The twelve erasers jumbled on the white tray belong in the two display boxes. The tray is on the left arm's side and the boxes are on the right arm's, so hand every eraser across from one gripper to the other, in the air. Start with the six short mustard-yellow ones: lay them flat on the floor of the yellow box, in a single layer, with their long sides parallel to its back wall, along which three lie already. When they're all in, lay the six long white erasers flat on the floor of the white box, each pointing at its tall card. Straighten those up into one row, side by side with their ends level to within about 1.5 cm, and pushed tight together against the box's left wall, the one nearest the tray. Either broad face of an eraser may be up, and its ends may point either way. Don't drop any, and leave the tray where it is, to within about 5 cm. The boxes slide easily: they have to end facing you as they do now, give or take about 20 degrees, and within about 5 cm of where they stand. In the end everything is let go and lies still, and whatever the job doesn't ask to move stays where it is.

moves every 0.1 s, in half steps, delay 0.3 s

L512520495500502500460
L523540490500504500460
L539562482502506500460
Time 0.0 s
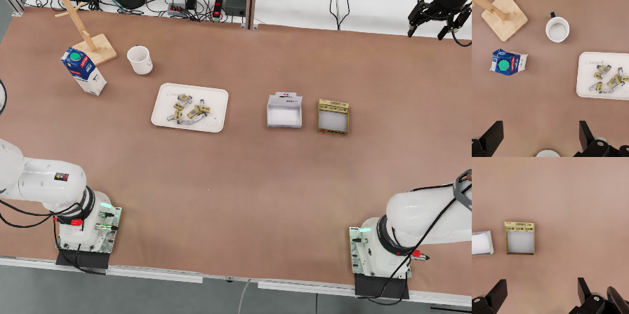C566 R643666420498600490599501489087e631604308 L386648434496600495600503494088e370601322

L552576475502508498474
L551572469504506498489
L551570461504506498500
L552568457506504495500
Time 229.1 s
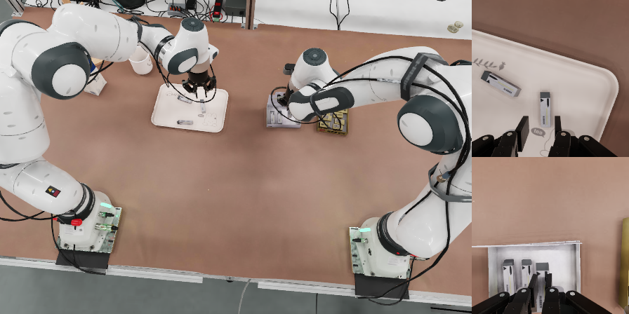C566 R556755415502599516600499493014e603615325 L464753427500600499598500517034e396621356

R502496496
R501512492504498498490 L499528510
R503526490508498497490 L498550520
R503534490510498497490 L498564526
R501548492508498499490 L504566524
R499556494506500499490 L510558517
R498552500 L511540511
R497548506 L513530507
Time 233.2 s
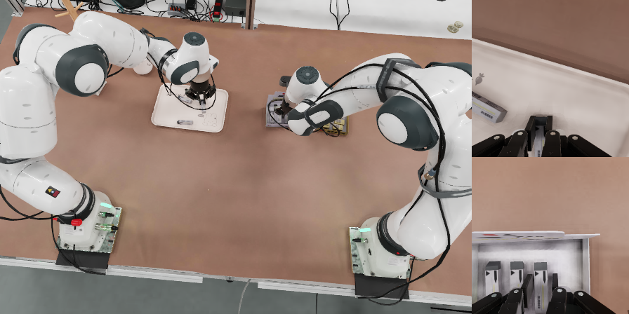C566 R556769414505598520600496495027e596622330 L464769431500600499598500517016e400629363

R500496498
R500496498
R500496498
R500496498
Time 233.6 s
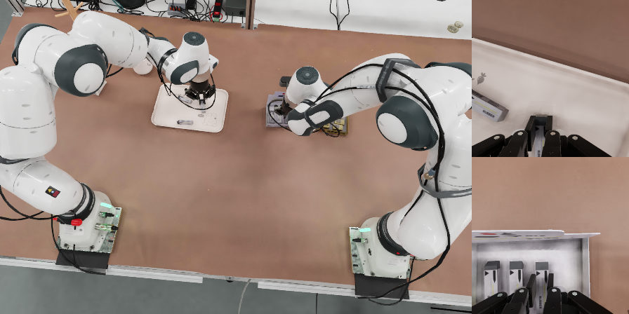C566 R556769414505598520600496495018e596622330 L463769430500600500598500517016e400629362

R500496498
R500496498
R500488498 L502480500
R502478498 L502460500
R502458498 L502440500495504490490
R502440498 L502426496490510479490
R504414496498500502500 L505414491483516465490
R507396491496500504500 L503410490478520458490
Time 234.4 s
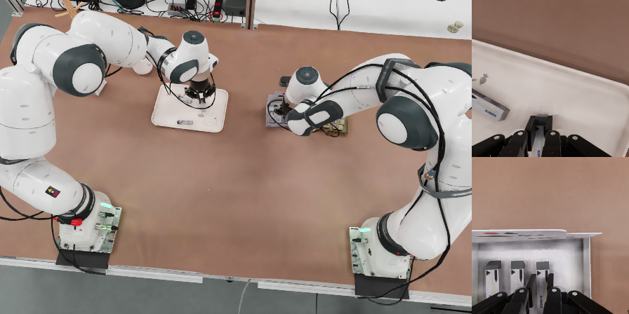C566 R555768414504598521600497495018e597621329 L464766432501600501598499517016e398627362

R507390487492498519500 L507408493479522452490
R505392484489496535500 L516410495481524450490
R503398484488494545517 L528412497485524447490
R503404488490494549517 L538412499487524447490
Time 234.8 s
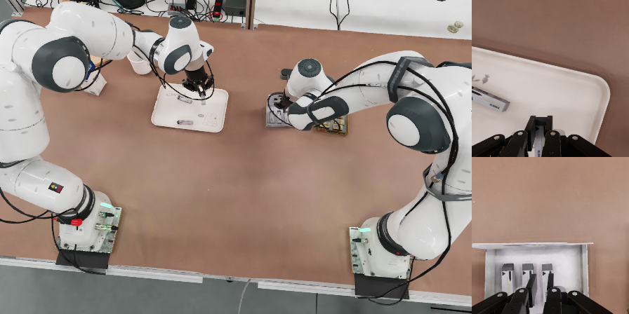C566 R554756416501598522600500494018e601616325 L465753432518598494598483511016e390622360

R493408493493494551515 L548412502489522445490
R481410494497494553500 L553410507491522443490
R468412497499492552500 L560408515493520440490
R460412500501492554500 L564406522494520438490
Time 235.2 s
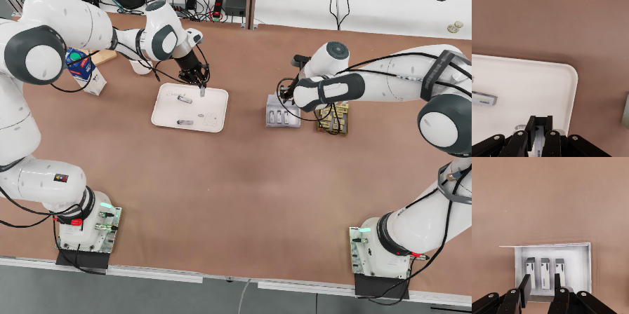C566 R553742417477596518597525494035e611611321 L468742432540590485592460502016e381619360

R452412506503494554500 L573406531496518436490
R445410515505494556500 L580408537498516434490
R436410524509494557500 L584410544500514432490
R429410531511496559500 L587410548500514430490
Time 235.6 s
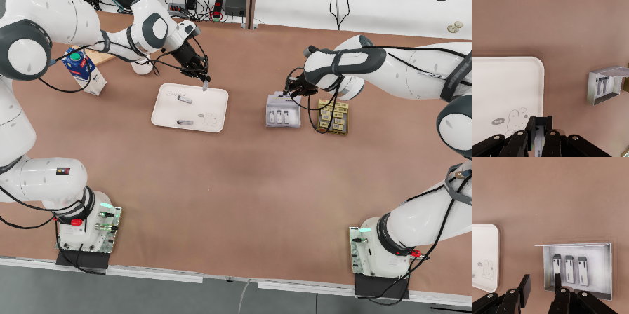C566 R550732417453586517587549495034e616608317 L473731432558579478580440495016e374619361

R425414537515496559500 L587408552501512428490
R423416541517498559500 L586404556503510425490
R420420546519500558500 L582400559505508423490
R418426552521500558500 L578396561507504423490
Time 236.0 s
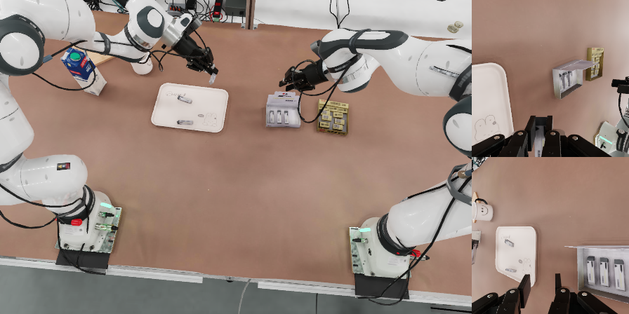C566 R542721420432570520571570497034e618607316 L483722433574563474562422488016e369623366

R417432556523502558500 L574392563507502423490
R417436562525504558500 L572390564509500423490
R420436566527506556500 L566388566509498425490
R422434567529508556500 L563388569509494425490
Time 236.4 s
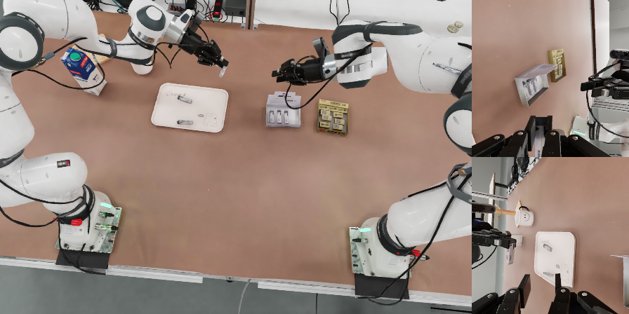C566 R534713422418551525553585502034e618608318 L492714435585544472541410483016e366630372

R432438565527508550500 L546398568508492433490
R443444559524508542500 L532410565505492443490
R457450556521508534500 L518420565504490453490
R465452551519508530500 L510426561502490460490
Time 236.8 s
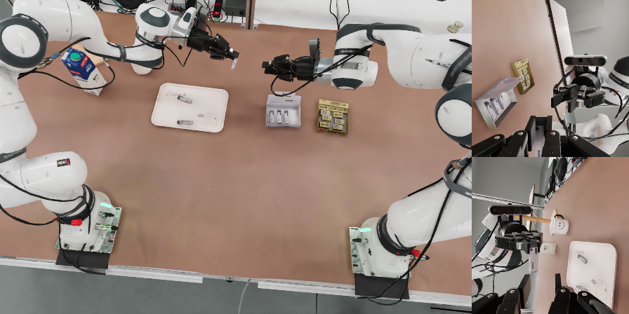C566 R522705427408523531528595512034e618611325 L504704438593520471513404477016e363640380

R476458546516508523500 L501434558501490466490
R480460542514508521500 L497440553501490470490
R482460542514508519500 L493444553500490474490
R482460540514508521500 L493446551500490476490
